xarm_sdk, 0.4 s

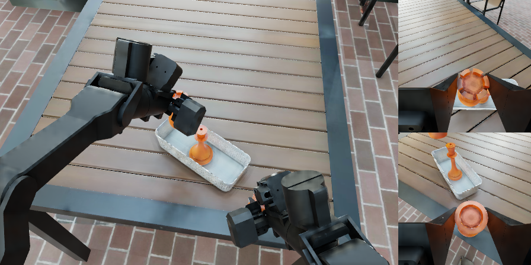R 317 -99 139, 65 30 -70, 43 -90 0, 37. L 504 81 209, 64 -42 -64, -55 -84 0, 37. Camera 74 7 728, 55 4 -83, 7 -100 0
right.set_servo_cartesian([316.5, -99.3, 139.2, 179.8, -45.6, 25.4])
right.set_gripper_position(370)
left.set_servo_cartesian([503.9, 80.9, 209.0, -179.8, -50.0, -33.5])
left.set_gripper_position(369)

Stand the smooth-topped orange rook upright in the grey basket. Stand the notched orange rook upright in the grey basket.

right.set_servo_cartesian([316.5, -99.3, 139.3, 179.7, -45.6, 25.5])
right.set_gripper_position(257)
left.set_servo_cartesian([524.4, 87.6, 206.9, -179.3, -50.4, -36.0])
left.set_gripper_position(253)
